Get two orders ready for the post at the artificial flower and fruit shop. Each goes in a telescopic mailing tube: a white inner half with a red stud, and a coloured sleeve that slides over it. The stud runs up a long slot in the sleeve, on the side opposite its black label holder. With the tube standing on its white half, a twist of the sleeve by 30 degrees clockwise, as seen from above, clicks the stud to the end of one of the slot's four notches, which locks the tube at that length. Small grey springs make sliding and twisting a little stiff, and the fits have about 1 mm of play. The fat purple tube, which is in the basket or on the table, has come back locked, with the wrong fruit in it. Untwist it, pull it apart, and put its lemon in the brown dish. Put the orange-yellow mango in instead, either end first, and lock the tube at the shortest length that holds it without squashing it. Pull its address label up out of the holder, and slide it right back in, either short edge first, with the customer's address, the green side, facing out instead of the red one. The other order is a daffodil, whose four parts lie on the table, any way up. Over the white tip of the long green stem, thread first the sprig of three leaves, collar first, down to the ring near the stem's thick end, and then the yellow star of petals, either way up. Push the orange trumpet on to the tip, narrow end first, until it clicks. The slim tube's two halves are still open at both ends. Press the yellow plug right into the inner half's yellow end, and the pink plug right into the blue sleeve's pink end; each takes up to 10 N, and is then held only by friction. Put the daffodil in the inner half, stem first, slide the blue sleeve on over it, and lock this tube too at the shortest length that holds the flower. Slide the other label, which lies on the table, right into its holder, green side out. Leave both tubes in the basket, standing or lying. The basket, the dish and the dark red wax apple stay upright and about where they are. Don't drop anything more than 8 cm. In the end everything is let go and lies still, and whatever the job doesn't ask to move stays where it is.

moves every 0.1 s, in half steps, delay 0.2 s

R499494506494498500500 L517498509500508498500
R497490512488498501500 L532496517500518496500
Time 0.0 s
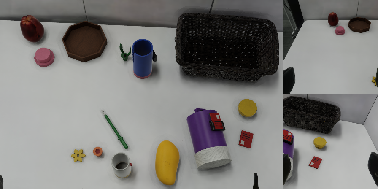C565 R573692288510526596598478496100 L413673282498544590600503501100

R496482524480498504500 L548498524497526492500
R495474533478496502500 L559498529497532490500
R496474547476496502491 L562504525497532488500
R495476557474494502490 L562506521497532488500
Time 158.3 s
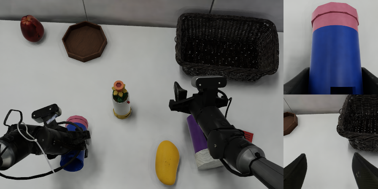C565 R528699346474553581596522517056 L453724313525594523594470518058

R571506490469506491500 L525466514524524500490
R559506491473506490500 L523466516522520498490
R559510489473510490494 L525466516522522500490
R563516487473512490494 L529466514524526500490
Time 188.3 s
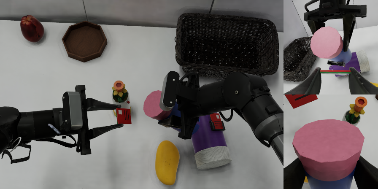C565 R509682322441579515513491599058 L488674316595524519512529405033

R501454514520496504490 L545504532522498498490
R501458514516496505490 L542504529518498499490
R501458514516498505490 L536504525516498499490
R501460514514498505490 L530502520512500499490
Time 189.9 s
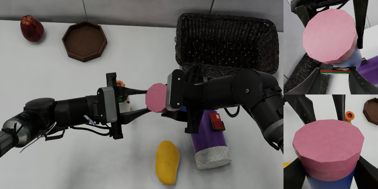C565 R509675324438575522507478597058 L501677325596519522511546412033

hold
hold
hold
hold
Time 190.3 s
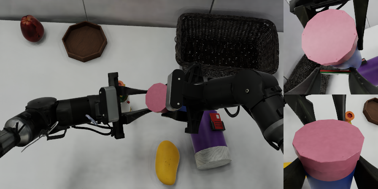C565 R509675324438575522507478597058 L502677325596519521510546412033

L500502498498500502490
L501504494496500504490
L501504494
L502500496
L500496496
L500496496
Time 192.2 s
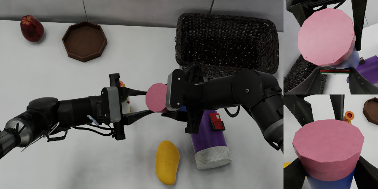C565 R509675324438575522507478597058 L503678324596521521509545411033

L510516505
L506510505
L506502501
L510498499
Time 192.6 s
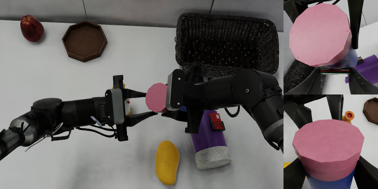C565 R509675324438575522507478597058 L504680324596522520508545411033

L507500493496502498490
L507502489496504498490
L505500490494504497490
L505500490494506499490
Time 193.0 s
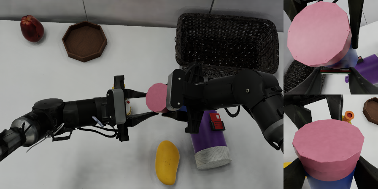C565 R510675324438575522507478597058 L505680324595522520509544411033

L505500490492508499490
L505500492492510499490
L505500494492510499490
L505500494492510499490
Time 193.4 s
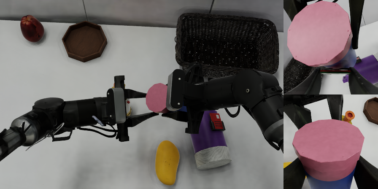C565 R510675324438575521507479597058 L505680324595524518507542409033

L505500494490510499490
L505500494490510499490
L503500494490510499490
L503500494490510497490
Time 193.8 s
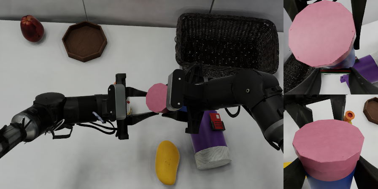C565 R510675324438575521507479597058 L505680324596526515504538408033

L503500494490510497490
L503502494490510499490
L504502496490508499490
L504504496490508499490
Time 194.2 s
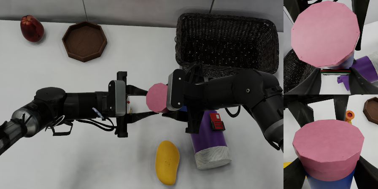C565 R510675324438575521508479597058 L505680325596526511501535406033

L506506496490508499490
L506506498490510499490
L506508498490510499490
L504508498490510501490
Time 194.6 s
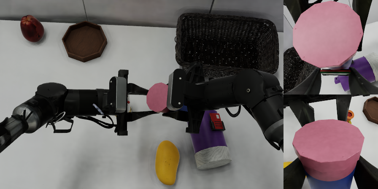C565 R510675324438576522508478597058 L506680325596527508499531405033

L504508498490508501490
L504508498490508501490
L506510500490508499490
L508514501490508499490
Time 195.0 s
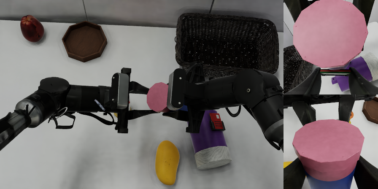C565 R510675324438576522508478597058 L507681325596529504495528404033

L506512501492506499490
L506514501492504499490
L508514501492504499490
L508516503492504499490
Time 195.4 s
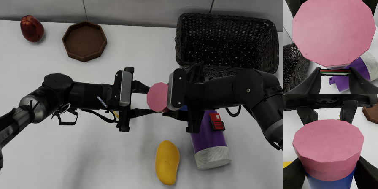C565 R510675324438576522508478597058 L508682326596529500493525403033

L506514501494504499490
L504510500
L502508498
L502508498
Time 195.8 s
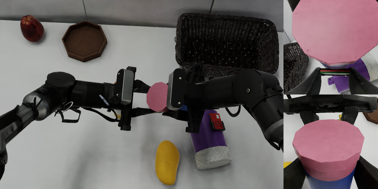C565 R510675325438575522508478597058 L509683327596529499492524403033

L502508498
L502508498
L502506498
L500504498
L500504498
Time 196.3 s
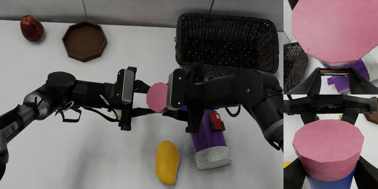C565 R510675324438576522508478597058 L509684327596528498491523403033

L500504500
hold
hold
hold
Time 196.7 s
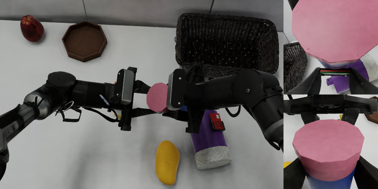C565 R510675324438576522508479597058 L509684326596528497491523403033

hold
L502506500
L504508502
L504508502
L504506500
L504506500
L502506500
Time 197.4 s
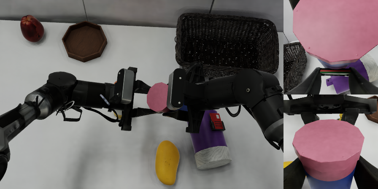C565 R510676324438576522508479597058 L509684327596527497491522403033

L502506500
L502506500
L502506500
L502504500
L502504500
L502504500
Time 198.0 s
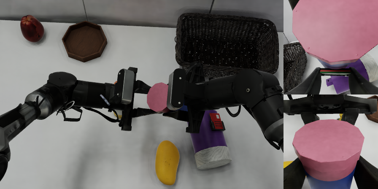C565 R510676324439576522508479597058 L509684326596527497491522403033

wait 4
L502506502
L506508501
L504508502
R496498500 L504506500
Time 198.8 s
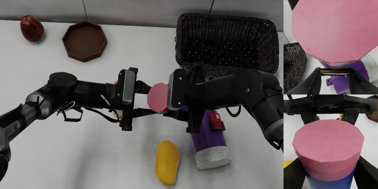C565 R511676325439576522508479597058 L510685326596528497491522403033

R496496500 L502504500
R496496500 L502504500
R496498500 L502504500
R496498500 L502504500
R496498500 L502504498
R496498500 L502504498
R496498500 L500504500
R496498500
R498496500
R498496500
R498496500
R498496500
hold
L494494497502498500490
L488486497
L486484495506494500490
L484482495508492499490
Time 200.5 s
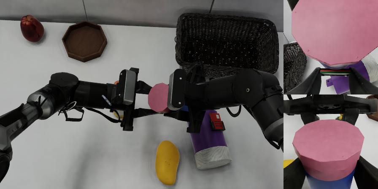C565 R511676325439576521508479597058 L510685327596528498491522403033

L484482495512492499490
R504502502 L484480495514492499490
R506504501 L484480495514490497490
R508506501 L484478495514490497490
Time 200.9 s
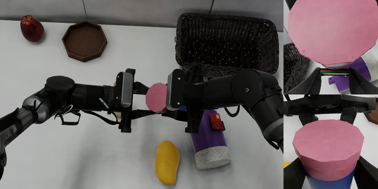C565 R509675324438575521507478597058 L508684326596528503495526404033

R510506503 L482476497514490497490
R512506505 L482474497516490497490
R512506505496508498490 L480472500518490497490
R513506507496508500490 L480468502520490496490
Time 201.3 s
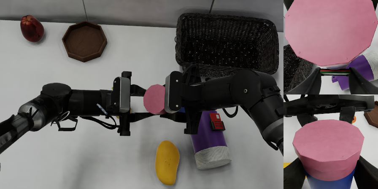C565 R508675323437575520503476597058 L507683325596528508500530405033

R513508509496510500490 L478466502522490498490
R513508511494510500490 L476464502524490498490
R513510511494512499490 L474464502526490498490
R515510513494512499490 L474464504530490498490
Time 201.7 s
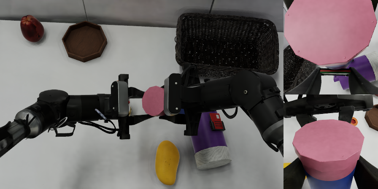C565 R507674322436575520500475597058 L506682324595527514505531405033

R515510515494514500490 L476464506528494498490
R515510515494512500490 L479464508526496498490
R515510515496512498490 L481464508524500498490
R517510515496512498490 L481464508524500498490
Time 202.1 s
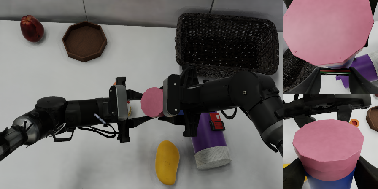C565 R507674322436575519500476597058 L505682323595527517508533406033

R517510515494512499490 L481464508524500498490
R515508515496512498490 L482464505524500498490
R515508515496510498490 L482464505524500498490
R515508515498510498490 L482464505524500498490
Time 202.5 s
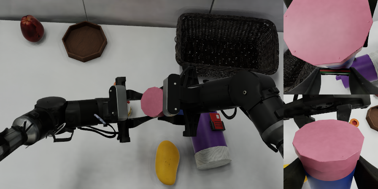C565 R507674322436575519501476597058 L505682323595527517508533406033

R515508515498510498490 L480464506524500498490
R515508513498510498490 L480464506524500498490
R515508513498510498490 L480464506524500498490
R515510513498508498490 L482464505524500498490
R515510515498508498490 L482464505524500498490
R515508513498508498490 L500500500500500500490
R515508513498508498490
R515508515498508498490 L496494502
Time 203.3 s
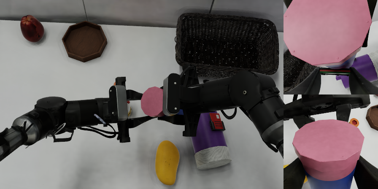C565 R507674322436575519502477597058 L505682323595527517508533406033

R507502515504506500490 L489488507508498499490
R505498516506504500490 L487486507510498499490
R505498516506504500490 L487484507510498499490
R503498516506504500490 L487484507510498499490
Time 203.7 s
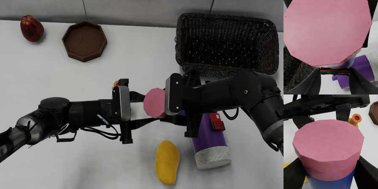C565 R508676321437576518504480598058 L507684323595528516507529405034

R503498516506504500490 L485484507510498499490
R503496516506504500490 L487484509508500499490
R503496516506504500490 L489482511508502499490
R503496516506504500490 L489482511506504500490
R503498514506502500490 L491484509504506500490
R501498510 L491484507502506498490
R500498506 L492486505500508498490
R500498504 L492484503500508496490
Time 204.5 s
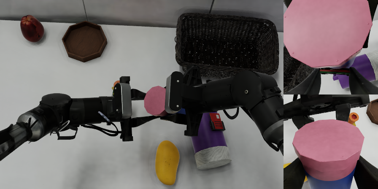C565 R509675323437575520507480598058 L507684324595529514505530405034

L492484503498508496490
R500498498504494498490 L492484501498508496490
R500498496504494498490 L494484500496508496490
R498498494504492498490 L494484499496508496490
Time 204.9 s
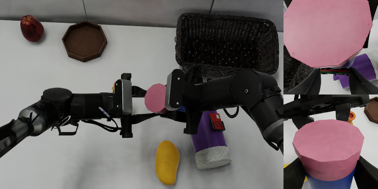C565 R509676324438575521509480598058 L508684326595530511502529404034

R497500492504492498490 L492486499494510497490
R495500490504492498490 L492486499494510495490
R495502490504490498490 L494486499492510495490
R495502488504490498490 L494486497492510497490
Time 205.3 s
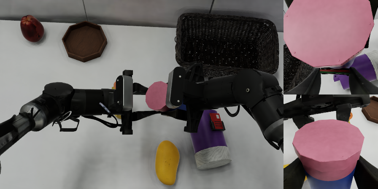C565 R510675325438575523512480597058 L508683327595530508499529404034

R495502488502490498490 L494488497492508497490
R493502489500492498490 L494488497492508497490
R495502488500494498490 L494488499492508497490
R493502489 L492488497492508497490
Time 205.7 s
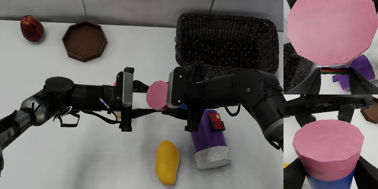C565 R510675325438575523510478597058 L508683327595530505497527404034

R493500489 L492488495494506497490
R493500489 L492488495496504496490
R495500490 L492486495496504496490
R495500492 L492486497
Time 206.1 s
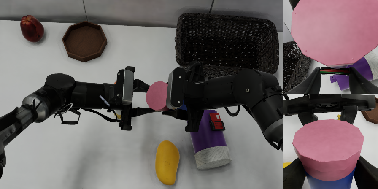C565 R510675325438575523509478597058 L508683327595530503495525403034

R497500492 L494488497
R500500496 L496488498
R502502496 L498490498
R502502498 L500492500
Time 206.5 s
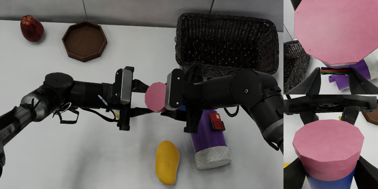C565 R509675324438575523508478597058 L507683327596530501493523403034

R502504498 L500492500
R502504498 L500494500
R502504500 L500494502
R502504500 L500494502
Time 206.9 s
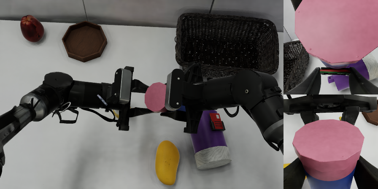C565 R509675324438575522508478597058 L507683327596529500493523403033

L500496502
L500496500
L500496500
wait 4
L502500502
L504502502
L506506501
L508508503
L508508503
L506506503
L504506504
L502508504
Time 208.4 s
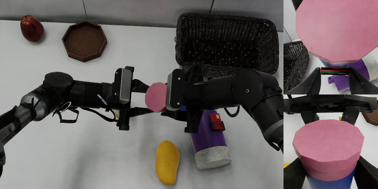C565 R509675324438575522508477597058 L508683327596529500493522403033

L502508504
L504508504
L502508504
R496500496 L502508504
R496500496 L502506504
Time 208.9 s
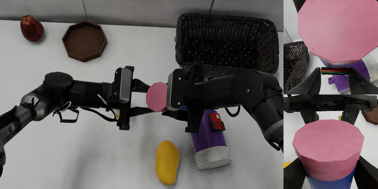C565 R510675325438575523508477597058 L508683327596528500494522403033

R496498498 L500506502
R496498498 L500504504
R496498498 L500504504
R496498498 L500504502
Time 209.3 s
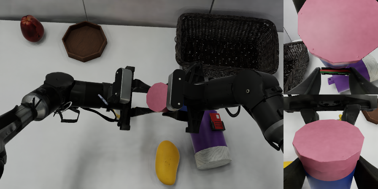C565 R510675325438576522507477597058 L508683327596528500493522403033

R496496498 L500504502
R496498498 L500504502
R496498498
hold
L500502500500498500518
L500502500500500500518
L500500500500500500511
L500496494
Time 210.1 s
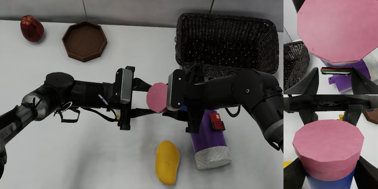C565 R510675325438576522507477597058 L508684328596529502494524403049

L500494494
L501494494
L484490495
L469486494
L461486495
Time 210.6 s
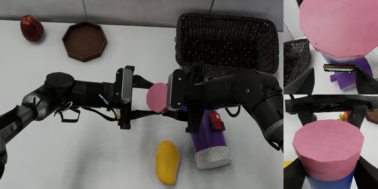C565 R510675325438576522508477597058 L508684328596529501494524403050

L464488497
L469490494
L473492494
L477494492
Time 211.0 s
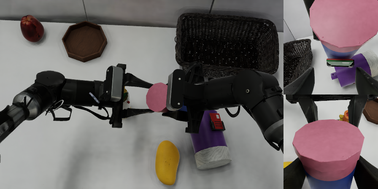C565 R510675324438575522508478597058 L502682328596528502495524403050

L477494494
L477494494
L477494494
L483496493
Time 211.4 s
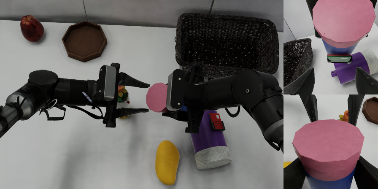C565 R510675324438575522508478597058 L499681328596528501494524403050

L491498493
L494498495
L496498494
L496498494
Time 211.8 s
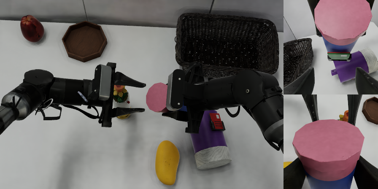C565 R510675324438575522508478597058 L498681328596528501495524403050

L496498494
L496500494
L498500496
hold
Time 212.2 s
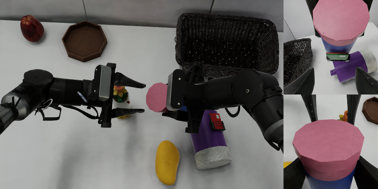C565 R510675324438575522508478597058 L498680327596528501494523403050

hold
hold
L486518503496496500500
L472536504494492500500
L455548494492490503505
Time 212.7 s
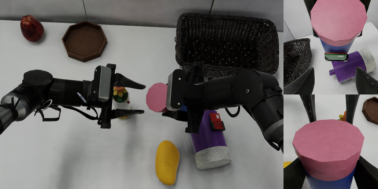C565 R510675324438575522508478597058 L497681327596529500494522403050

L445552485492488503505
L444546479492488501500
L446542472494488499506
L447542468494488499506
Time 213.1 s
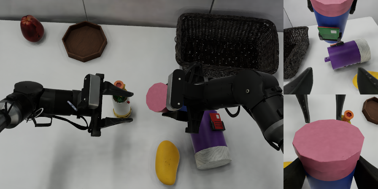C565 R510675324438575522508478597058 L488690324595532504499515401054

L447542468494488500500
L450548472492484499506
L450554478492482499506
L467540489496486498500
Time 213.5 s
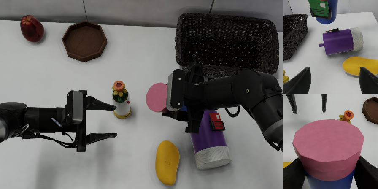C565 R510675324438575522508478597058 L479698318594533509506509401062

L475542508494484499506
L478550522492482499505
L481562540492480501500
L484568553494478500500
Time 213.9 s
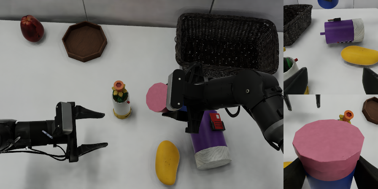C565 R510675324438575522508478597058 L473705317593533516515505401069

L490554547496482502500
L492552555498484504500
L495556565499484506500
L498562568499484506500
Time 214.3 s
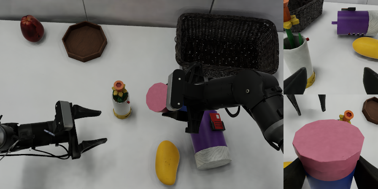C565 R510675324438575522508478597058 L471713324591533524525500403069

L500546548500488506500
L505540540500492506500
L509536537500494506500
L511538537500494506500
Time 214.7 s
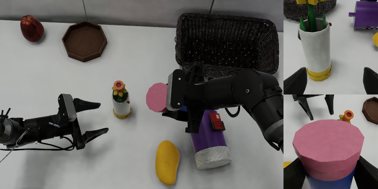C565 R510675324438575522508478597058 L471721332589535530533499406069

L509534533500494506500
L508530527500496506500
L506524520
L507522515
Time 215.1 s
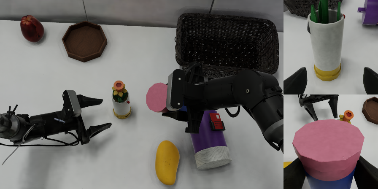C565 R510675324438575522508478597058 L472725337587536533536498407069

L509520515
L511520515500498504500
L513520517
L511520515
